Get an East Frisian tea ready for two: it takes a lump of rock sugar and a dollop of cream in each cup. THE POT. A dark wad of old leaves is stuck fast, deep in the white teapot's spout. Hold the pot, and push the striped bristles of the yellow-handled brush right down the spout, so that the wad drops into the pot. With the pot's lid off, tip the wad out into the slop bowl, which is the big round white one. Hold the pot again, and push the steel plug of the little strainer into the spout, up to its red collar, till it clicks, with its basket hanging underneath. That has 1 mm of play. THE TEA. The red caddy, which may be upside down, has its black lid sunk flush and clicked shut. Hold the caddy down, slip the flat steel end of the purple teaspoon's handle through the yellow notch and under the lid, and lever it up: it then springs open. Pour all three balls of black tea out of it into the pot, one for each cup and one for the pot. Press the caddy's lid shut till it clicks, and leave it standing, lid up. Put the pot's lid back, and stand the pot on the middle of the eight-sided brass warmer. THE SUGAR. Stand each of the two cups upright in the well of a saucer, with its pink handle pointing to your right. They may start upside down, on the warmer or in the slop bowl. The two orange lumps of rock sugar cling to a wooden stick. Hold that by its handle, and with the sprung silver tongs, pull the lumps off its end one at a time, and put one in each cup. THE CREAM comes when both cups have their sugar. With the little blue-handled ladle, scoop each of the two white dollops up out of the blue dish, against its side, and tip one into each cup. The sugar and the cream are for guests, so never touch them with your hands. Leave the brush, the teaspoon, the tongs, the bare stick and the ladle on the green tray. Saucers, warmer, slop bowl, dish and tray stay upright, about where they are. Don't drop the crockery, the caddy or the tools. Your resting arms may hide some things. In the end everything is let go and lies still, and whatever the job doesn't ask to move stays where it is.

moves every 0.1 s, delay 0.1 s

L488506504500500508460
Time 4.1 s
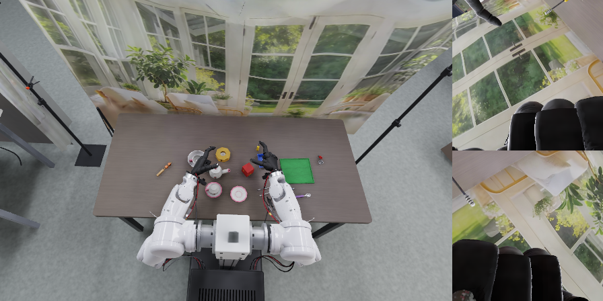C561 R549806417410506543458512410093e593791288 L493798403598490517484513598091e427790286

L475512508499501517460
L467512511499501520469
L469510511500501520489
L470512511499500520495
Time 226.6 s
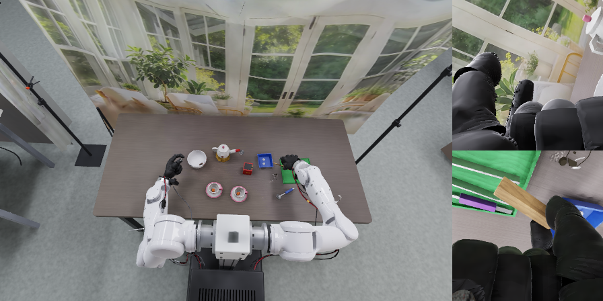C561 R593832411442582499483486402008e624764303 L445805409562437546508564576028e427789283

R532514498503496490495
R532514498504496490495
R529512498504496491495
R520509498502497494495
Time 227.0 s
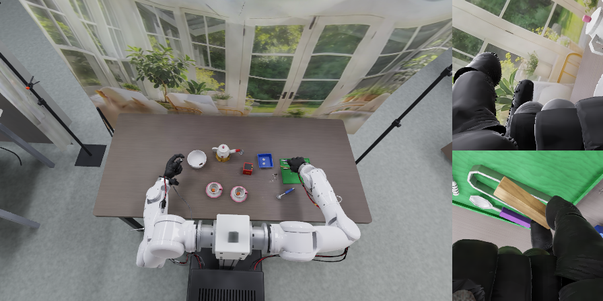C561 R605838411455589500488494401008e625763303 L445805409562437546508564576028e427789283

R515509499501498496495
R513508500501498496495
R511508500501499496495
R508506500501499497495
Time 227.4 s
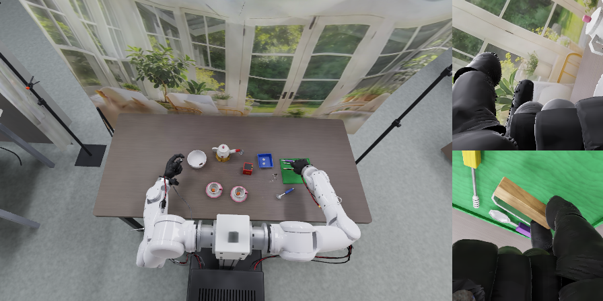C561 R612842410462593501491497400008e625763303 L445805409562437546508564576028e427789283

R507505500501499498495
R506505500
R506505500501499499495
R505504501501499498495
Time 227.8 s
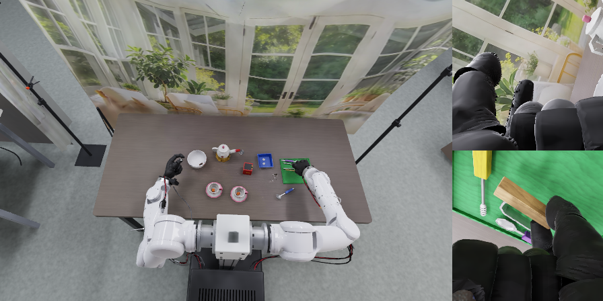C561 R614844410464593501492498400008e625763303 L445805409562437546508564576028e427789283

R505504501501499498495
R503502501
hold
hold
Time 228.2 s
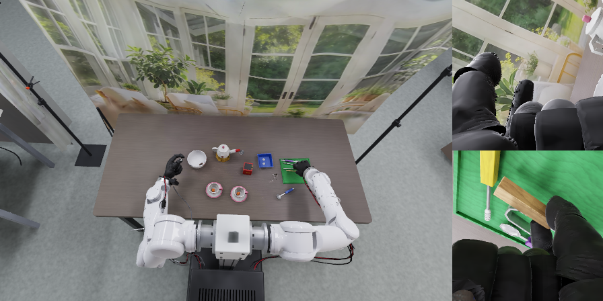C561 R616845410466594502493499400008e624763303 L445805409562437546508564576028e427789283

hold
R499500501498501497495
R498501500497503495495
R495503501499502497495
R496506501
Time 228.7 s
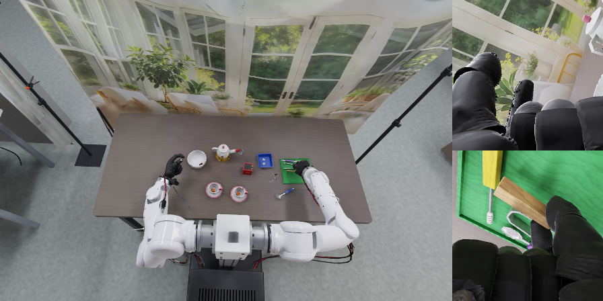C561 R616846410470595500490497401008e624764304 L445805409562437546508564576028e427789283

R499507500
R500504500
R500502500
R500502501
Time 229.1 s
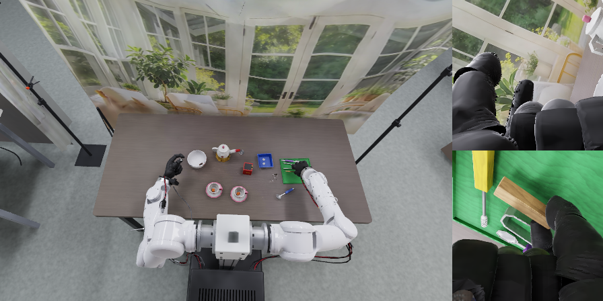C561 R615848410470595500490497401008e623765304 L445805409562437546508564576028e427789283

R500501501500500500516
R500500500500500500516
R500499500500500500511
hold
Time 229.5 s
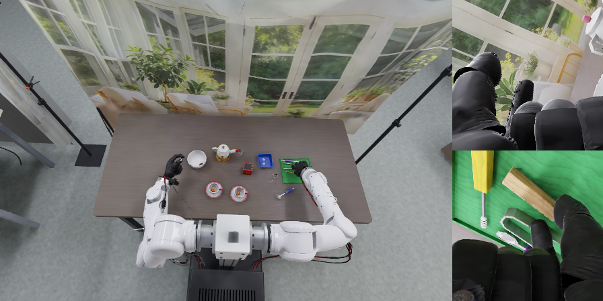C561 R615848410470596500490497401018e623765304 L445805409562437546508564576028e427789283

hold
hold
hold
R500492500
R500484499
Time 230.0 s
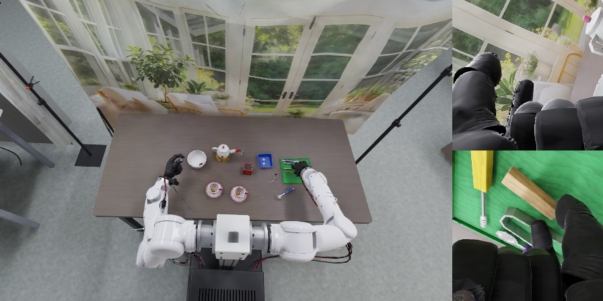C561 R615848410470595500490497401019e624764304 L445805409562437546508564576028e427789283

R498481495500497503508
R495485489500494506508
R491491480499491509500
R488494473499489511500
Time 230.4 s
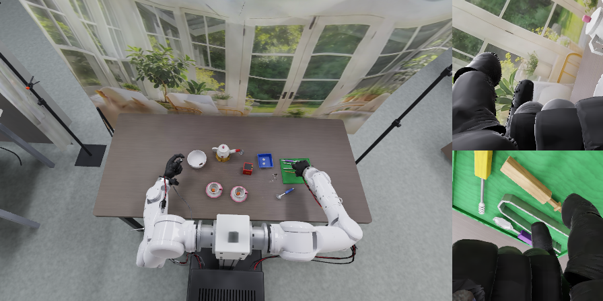C561 R613841407464593498497496400025e627760301 L445805409562437546508564576028e427789283

R488496470499489512500
R489497470498489512500
R488498470498489512500
R490498472499489511500
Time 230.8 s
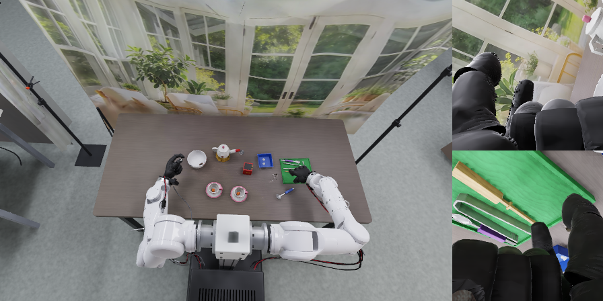C561 R606839394447584488517496401026e630756297 L445805409562437546508564576028e427789283

R495500481499493507500
R496501485499495506500
R493499484499494507500
R494500483499494506500
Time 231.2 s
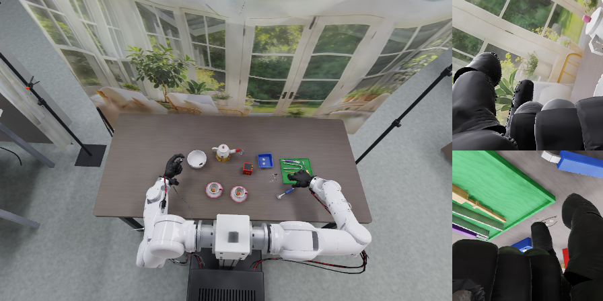C561 R602838387440578482526498403026e631755295 L445805409562437546508564576028e427789283

R496500487499496504500
R497503490499497503500
R497505492499497503500
R497506493499497503500
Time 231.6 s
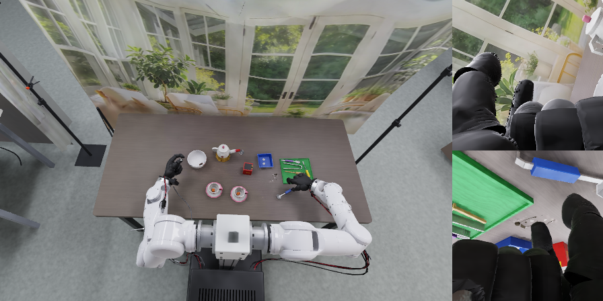C561 R601838382437574477532498405026e631755295 L445805409562437546508564576028e427789283

R497505495500498503500
R497504496500498503500
R496504494500498503500e500500505
R497503496e501497505
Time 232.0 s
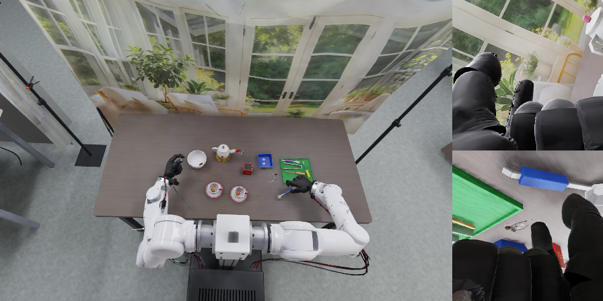C561 R599840380434571475536500407026e630757296 L445805409562437546508564576028e427789283

R501502498
hold
hold
hold
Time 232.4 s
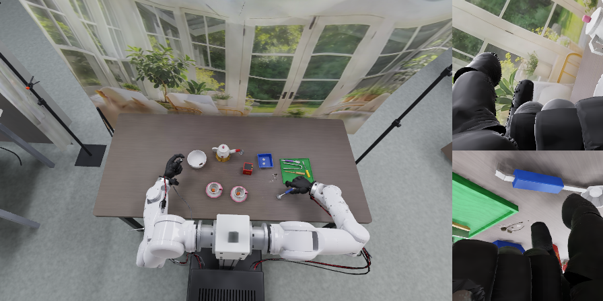C561 R599841379434571474536500407026e630756297 L445805409562437546508564576028e427789283

hold
R500507501
R500513501
R498515499
R498512500
R499506500
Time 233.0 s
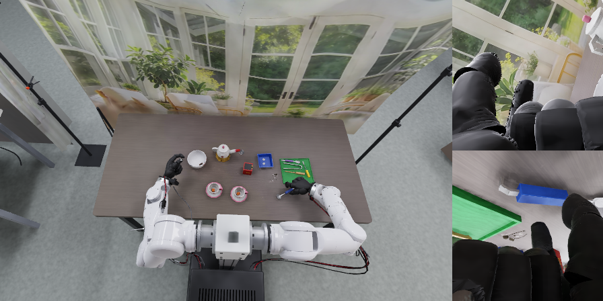C561 R599845379434571475536500407026e628759298 L445805409562437546508564576028e427789283

R499505500
R499507500e498500508
R498508500e498501509
R499508500
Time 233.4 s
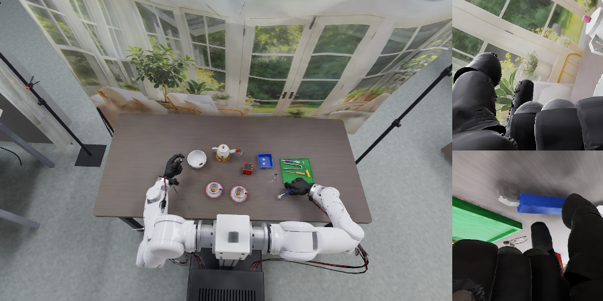C561 R599847379434571475536500407026e627760299 L445805409562437546508564576028e427789283

R499507500
R498505500500499500473
R499502500500499500473
R499500501500500501495
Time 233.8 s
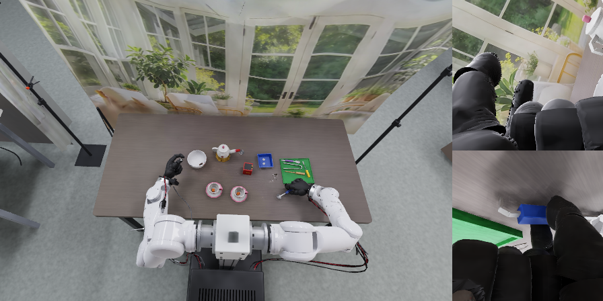C561 R599849379434571474536500407008e627761301 L445805409562437546508564576028e427789283

R498501500500500500495
R498501500500499500495
hold
hold
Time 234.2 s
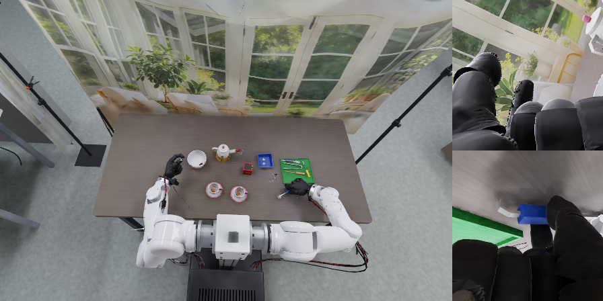C561 R599849380434571474537500407008e626761301 L445805409562437546508564576028e427789283

hold
hold
hold
hold
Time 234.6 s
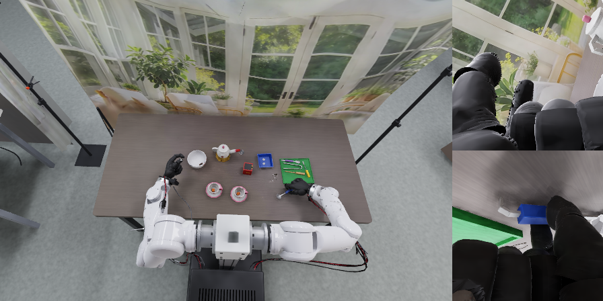C561 R599849380434571474537500407008e627761301 L445805409562437546508564576028e427789283

hold
R500494500
R500487500
R501483500
R502484500
R496486508502502492495
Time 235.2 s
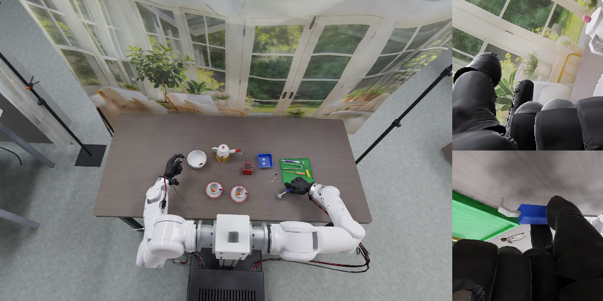C561 R599845379434570473537500407008e629758300 L445805409562437546508564576028e427789283

R492487517504504484495
R485484520506503482495
R485485520506503482495
R484485520506504483495
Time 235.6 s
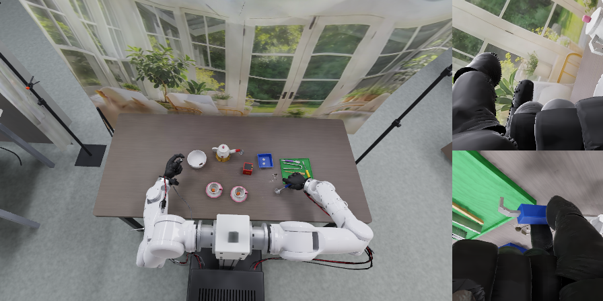C561 R596841386451585481531497405008e632752297 L445805409562437546508564576028e427789283

R485484521506504483495
R485484521506503482495
R484484522506503482495
R481485522506503483495
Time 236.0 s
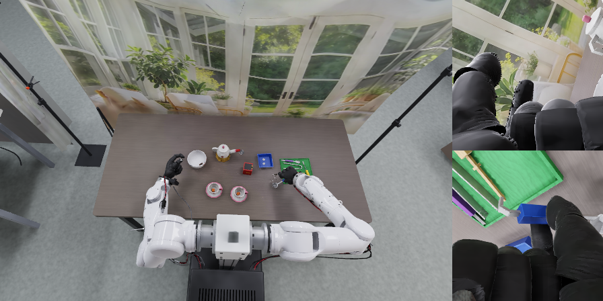C561 R592836394476596490525496403008e632751298 L445805409562437546508564576028e427789283

R481486522506504484495
R482486522506504484495
R482486522506503483495
R481486522506503483495
